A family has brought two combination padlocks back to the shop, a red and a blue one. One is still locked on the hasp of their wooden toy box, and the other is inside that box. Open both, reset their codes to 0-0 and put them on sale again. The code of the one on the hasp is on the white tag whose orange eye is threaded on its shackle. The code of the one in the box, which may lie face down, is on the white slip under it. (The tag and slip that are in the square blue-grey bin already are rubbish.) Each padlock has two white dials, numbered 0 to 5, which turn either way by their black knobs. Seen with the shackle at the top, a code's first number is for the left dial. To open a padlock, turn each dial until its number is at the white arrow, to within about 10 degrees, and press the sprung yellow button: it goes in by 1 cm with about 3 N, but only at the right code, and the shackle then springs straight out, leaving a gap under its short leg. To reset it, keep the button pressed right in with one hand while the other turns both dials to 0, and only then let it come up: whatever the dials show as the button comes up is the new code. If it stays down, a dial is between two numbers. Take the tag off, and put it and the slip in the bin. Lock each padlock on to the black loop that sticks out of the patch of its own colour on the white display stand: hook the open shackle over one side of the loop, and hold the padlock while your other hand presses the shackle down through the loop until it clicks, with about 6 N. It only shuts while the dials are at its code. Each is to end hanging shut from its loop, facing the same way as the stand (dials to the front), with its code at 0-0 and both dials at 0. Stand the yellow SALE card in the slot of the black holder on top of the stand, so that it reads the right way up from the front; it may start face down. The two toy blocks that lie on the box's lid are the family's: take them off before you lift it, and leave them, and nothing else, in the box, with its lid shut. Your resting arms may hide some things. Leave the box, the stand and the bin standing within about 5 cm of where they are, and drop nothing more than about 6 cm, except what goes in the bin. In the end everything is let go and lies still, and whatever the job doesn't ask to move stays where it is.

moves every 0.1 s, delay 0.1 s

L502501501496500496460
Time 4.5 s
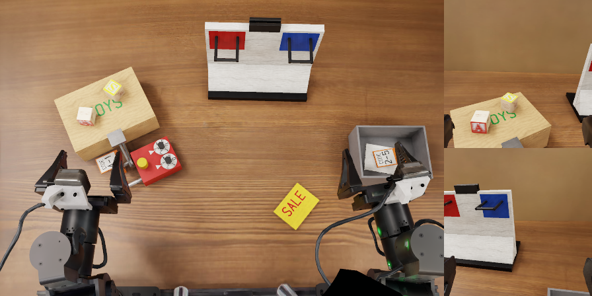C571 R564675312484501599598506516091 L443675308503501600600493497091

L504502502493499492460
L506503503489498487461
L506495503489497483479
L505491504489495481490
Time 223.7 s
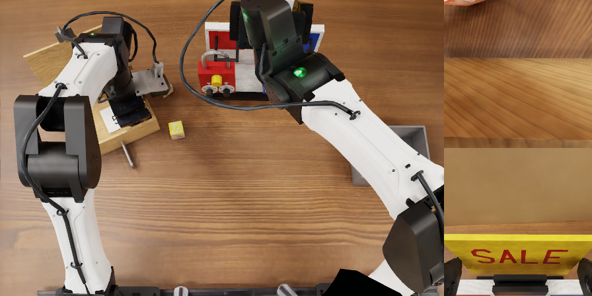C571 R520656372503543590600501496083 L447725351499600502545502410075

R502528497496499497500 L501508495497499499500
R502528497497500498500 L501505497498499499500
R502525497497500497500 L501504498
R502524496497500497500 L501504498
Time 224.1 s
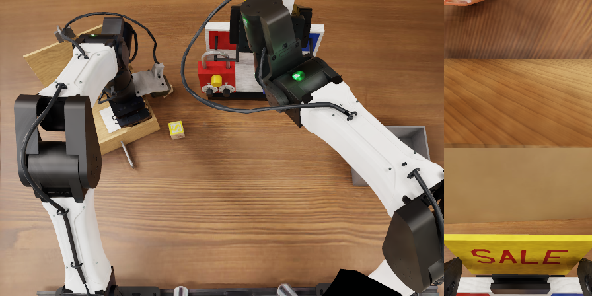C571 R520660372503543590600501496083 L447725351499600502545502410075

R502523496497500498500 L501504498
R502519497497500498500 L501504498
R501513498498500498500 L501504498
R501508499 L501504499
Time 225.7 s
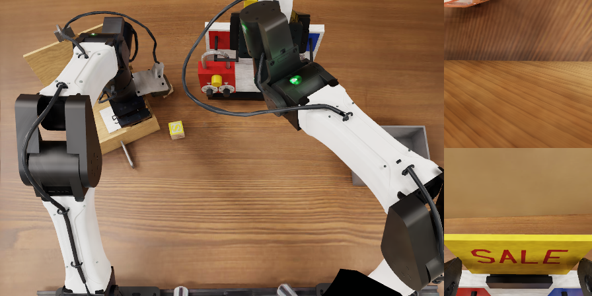C571 R520663372503544590600500496083 L447725351500600502545501411075

L500503498
L500503498
L500503498500500499483
R500500501 L500503498500500499483
R500501501 L499502499500500500492
R500502501
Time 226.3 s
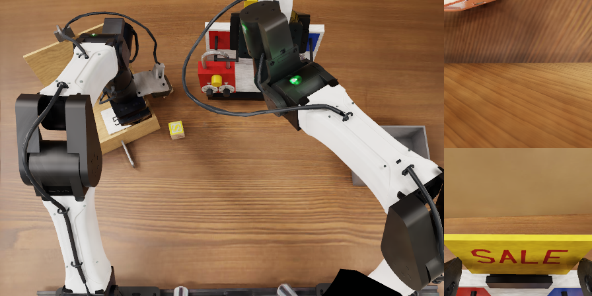C571 R520663372503544590600500496083 L448726350502600501545500411062

R500504501
R500506501499500499500
R500508501
R500508501498500499500
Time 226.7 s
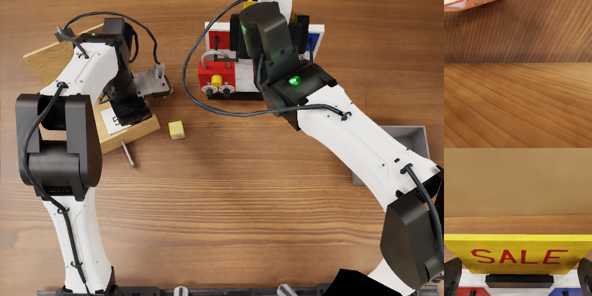C571 R520665372503545589600499497083 L448726350502600501545500411062

R500508501
R500508501498500499500
R500506500
R501504500
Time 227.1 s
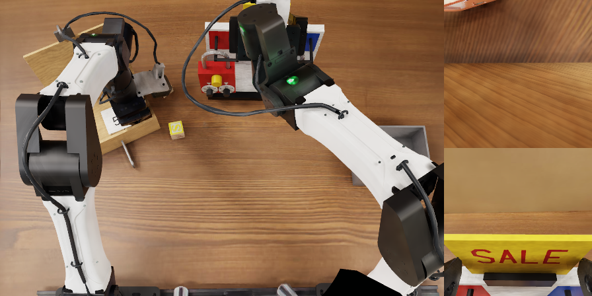C571 R520667373504546589600498497083 L448726350502600501545500411062

hold
hold
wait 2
R501501500499500500514 L499487504503500501500
R500501500499500500508 L499472508505500501500
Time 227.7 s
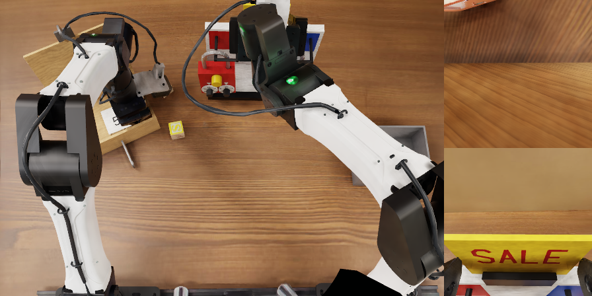C571 R520667373504546589600498496085 L448726350502600501545500411062

R499500500500500500505 L499471509505500501500
L499457511507500501500
L498444512508500501500
L498449513509500501500
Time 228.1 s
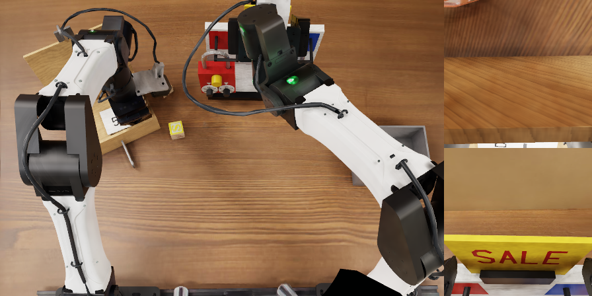C571 R521668373504547588600498496090 L448722348502600496545495411062

R499490492 L498440516511500501500
R500480484502500502500 L498432512511500501500
R500473472503500502500 L505430508514501500500
R500463462505500503500 L512434503516501498500
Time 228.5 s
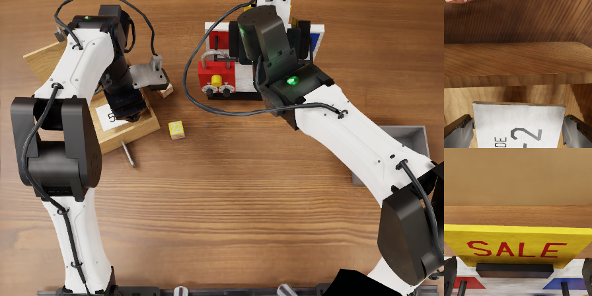C571 R521669370505549587600496497090 L448713349502600496546495411062

R498464469505501504500 L511445501514501498500
R505466475504500503500 L523457492514503496500
R512471477501499502500 L531467486515504495500
R514471478501498502500 L535468485516504494500
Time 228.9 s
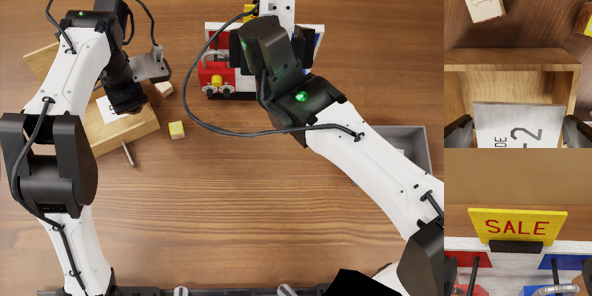C571 R522662361504549587600496498090 L453706347506600505544502410062

R518462483502494504500 L537465485517504493500
R523459487501491503500 L537466485518503492500
R528457490500488502500 L538468483518503492500
R516461493502489503500 L528471487514502494500
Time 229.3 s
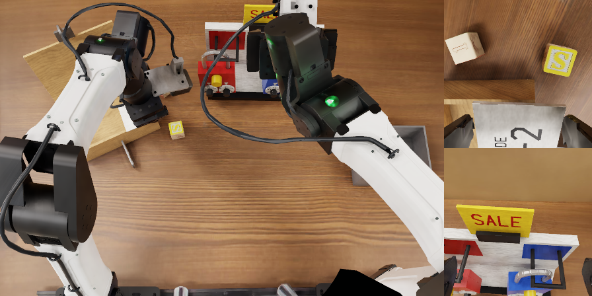C571 R531656357500553585600496503090 L466703342514597519540512409062

R513456495503487504500 L528472488513502493500
R516456493501486503500 L532473489515502492500
R523452493501485502500 L540472484516503491500
R518453495502485503500 L543470483515503490500
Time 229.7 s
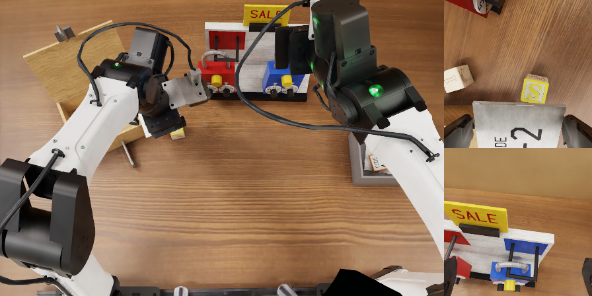C571 R539650356493559580599497511090 L477702338521594528538518409062

R512459496502485502500 L542470485514503489500
R508467496501486502500 L541472486514502489500
R502474498503489502500 L527474490511501492500
R499478499503491502500 L527474490509500491500
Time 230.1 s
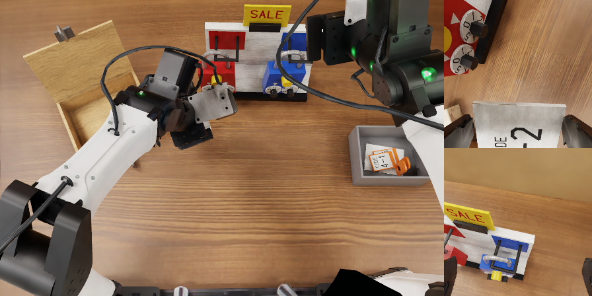C571 R546643356484561578598499521090 L491700334531588535535523409062

R498483499502493501500 L531473492510501490500
R500481499503494501500 L540472489511502488500
R500481499503496501500 L529473491509501490500
R499486499503497501500 L528475492507501490500
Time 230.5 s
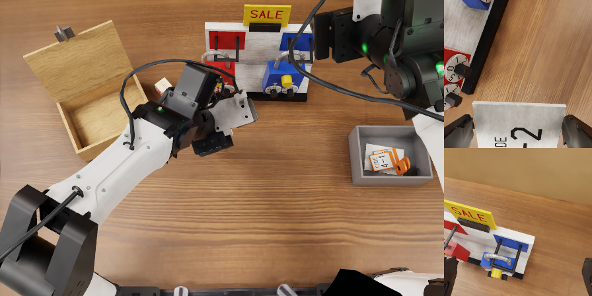C571 R546642355480562576597499525090 L502700331540584538535525409062

R497490499502497501500 L532477493507501490500
R498493499 L541480491507503489500
R498494499 L529484491505502492500
R499494499 L528487491504501492500
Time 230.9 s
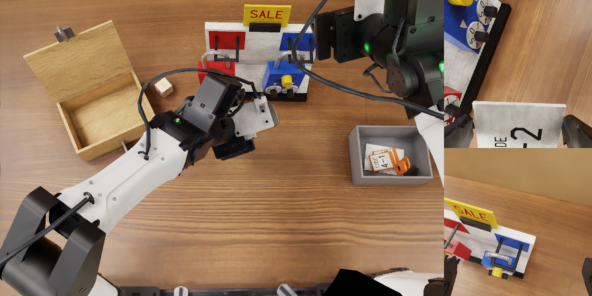C571 R546642355479562576596500527090 L513697330549578540534525409062

R499494499 L532486492505501491500
R499494499 L540484490506502489500
R499494499 L527486491504501492500
R499494499 L526484493504501492500
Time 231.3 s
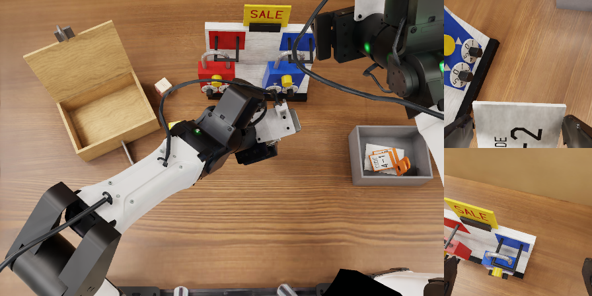C571 R546642355479562576596500527090 L525697327557571541533525409062

R499494499 L531480496506501490500
R499494499 L540476495507502488500
R500495499 L532477495506501490500
R500495499 L533475497506500491500
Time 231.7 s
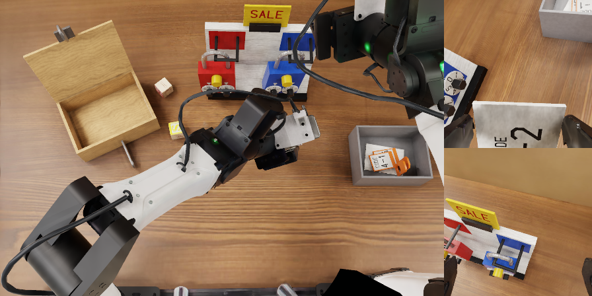C571 R545642355478562576596500528090 L535697325564566540532525409062

R500495499 L538471499506500490500
R500495499 L546469499507500490500
R500495499 L534468502507499491500
R500495499 L534468503507498492500
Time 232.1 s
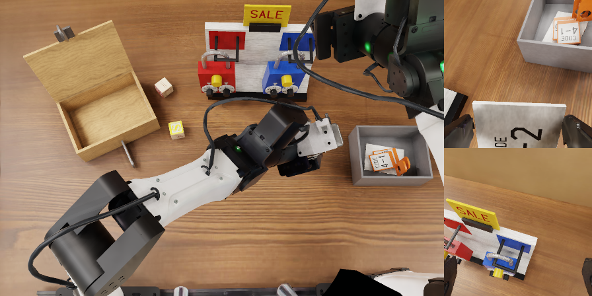C571 R545642355478561576596500528090 L548698322569562537530523407062

R500496499 L537468505506497493500
R500496499 L545467504506498492500
R500496499 L533468504506498493500
R500498500 L531469505505497495500
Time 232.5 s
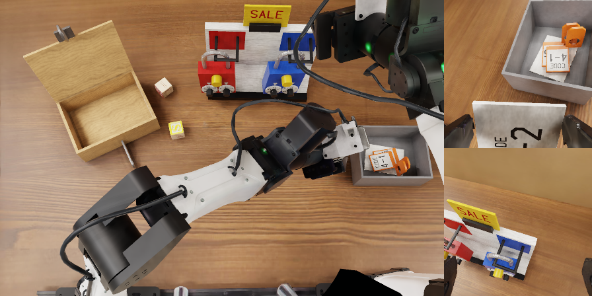C571 R545641355478561576596500528090 L559698321572560536529521407062

L536468506504496496500
L545468504504496496500
L533469503504496496500
L532470504504496496500
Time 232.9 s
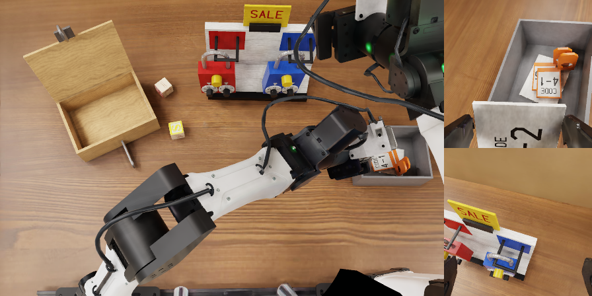C571 R545641355478561576596500528090 L571698320571561534528520406062

L534469506503495497500
L539468506503496497500
L529468504504496497500
L525467504504496496500
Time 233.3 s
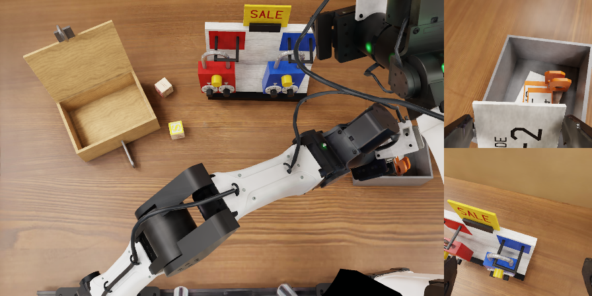C571 R545641355478561576596500528090 L581698320569564533529518406062

L523468504504496496500
L524468504504497496500
L521469502504497496500
L515470502505497496500
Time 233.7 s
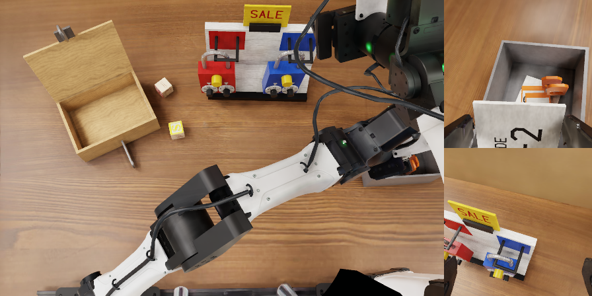C571 R545641355478561576596500528090 L587698320568565533529517406062

L512470503505497496500
L511469504505497496500
L511468505505497496500
L507471503505497496500
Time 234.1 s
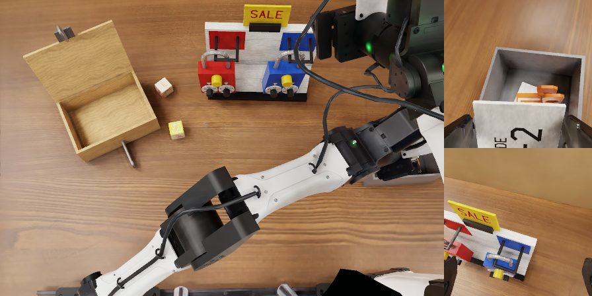C571 R545641355478561576596500528090 L590698320568566532529516406062

L504474502505497497500
L502477502505498497500
L502477503505498497500
L501476503505498497500
L501476503505498497500
L501476503505498497500
L501476503505498497500
L501477503505498497500
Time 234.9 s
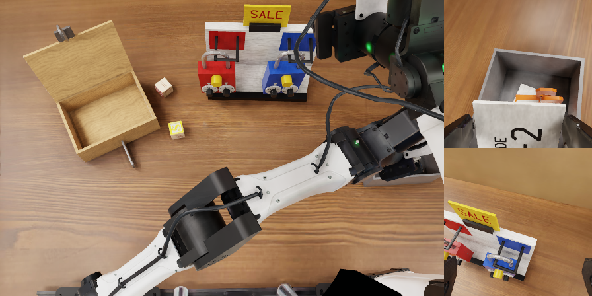C571 R545641355478561576596500528090 L590698320567566533530516406062

L501477502504498497500
L502477501504499497500
L502478501503499497500
L501479501503499497500
